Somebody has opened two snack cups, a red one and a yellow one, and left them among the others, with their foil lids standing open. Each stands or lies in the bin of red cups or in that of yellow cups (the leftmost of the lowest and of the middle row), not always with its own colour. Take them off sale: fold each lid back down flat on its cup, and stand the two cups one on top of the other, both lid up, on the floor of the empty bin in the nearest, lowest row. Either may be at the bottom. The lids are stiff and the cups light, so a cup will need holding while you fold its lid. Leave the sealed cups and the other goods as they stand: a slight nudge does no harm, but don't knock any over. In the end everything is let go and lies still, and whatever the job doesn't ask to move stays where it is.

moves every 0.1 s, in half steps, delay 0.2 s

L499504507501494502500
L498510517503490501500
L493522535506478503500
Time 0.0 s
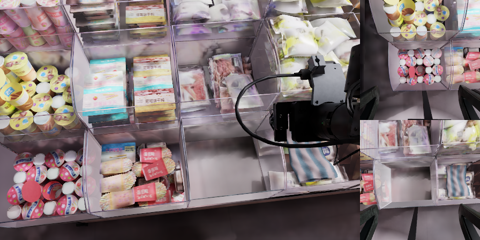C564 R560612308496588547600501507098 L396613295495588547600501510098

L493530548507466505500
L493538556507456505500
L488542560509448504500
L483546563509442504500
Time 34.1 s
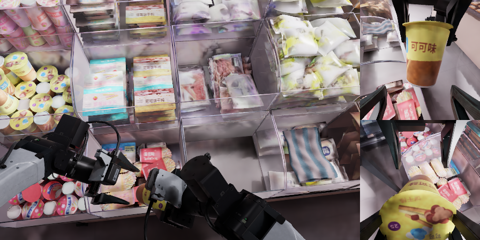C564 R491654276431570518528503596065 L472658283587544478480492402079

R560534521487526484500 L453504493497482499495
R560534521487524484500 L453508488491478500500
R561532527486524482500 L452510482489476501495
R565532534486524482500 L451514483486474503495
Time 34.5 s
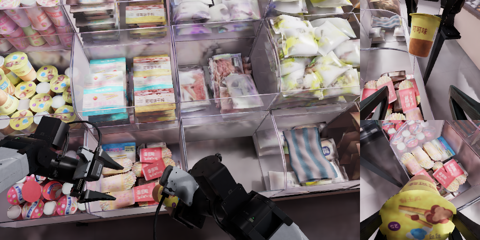C564 R499659278439577521540507591065 L464659285589544486490490401075

R559528537488522481500 L452514484486474503500
R558524542491520482500 L452518484485474506500
R558522551491518482500 L449520484485474506500
R556516557493518481500 L451520483486474507500
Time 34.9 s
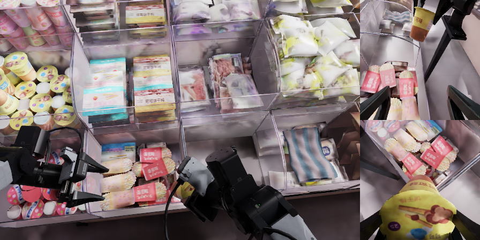C564 R510665282450584522555511583065 L455661285590544497505482402071

R553518558493516481500 L451520483486474507495
R554522560493518481500 L450522481483474506495
R556526561491518482500 L451522483483474506494
R555534559491518482500 L451524480481474507493
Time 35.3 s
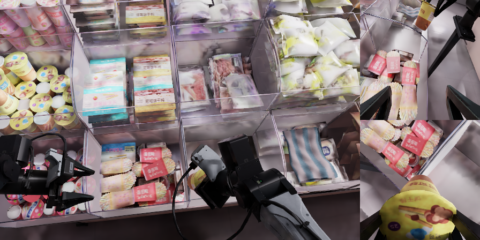C564 R521671290463591520568512572065 L445664286588547509523476406066

R552538561493518481500 L453524479481474507494
R550544562492518480500 L452524477481474507500
R548552558492518480500 L454524476480474506500
R545560556493520481500 L454524476480474506500
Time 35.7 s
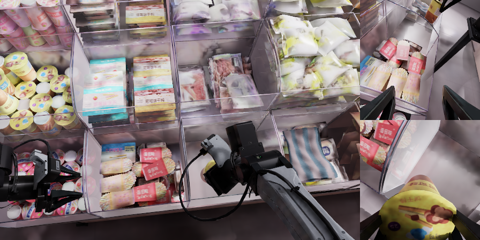C564 R529679298473595516577511563065 L436667286584551520539469413059

R544566550491520482500 L457524477480474506500
R533544537493516486500 L473518478485484506500
R528548533493516486500 L475518477484484504495
R525556536495518487500 L468520478482480505495
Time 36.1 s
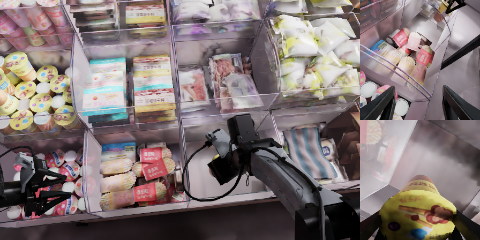C564 R535688303482598513582508556065 L428670286580554527551465421059

R529574535493520486500 L459524478479476504495
R525556523492516488500 L475520477483482502500
R522558520494514488500 L473522478481480503494
R517566525496514488500 L466528477479476504500
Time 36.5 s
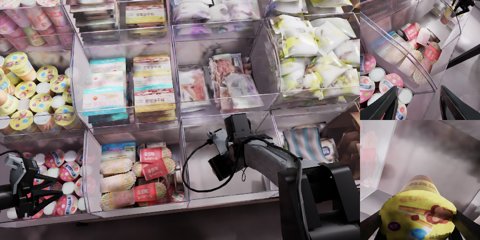C564 R538698307488599509587506549065 L421672286574558533561462430052

R517574520495514489500 L460530480479474504500
R516576510493512490500 L451534480475470504500
R513572511496508493500 L443538480472464503500
R510560511497506495500 L434542480469460505495
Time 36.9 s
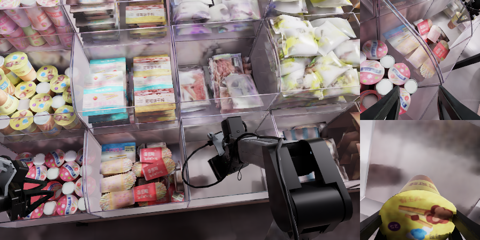C564 R540711309494600507590503543065 L412675285567563540572458444047

R508550507498504496500 L431542479469458505495
R506534508 L429542480469458505495
R506524508 L428540483469456505500
R507516505 L429538485470458507500
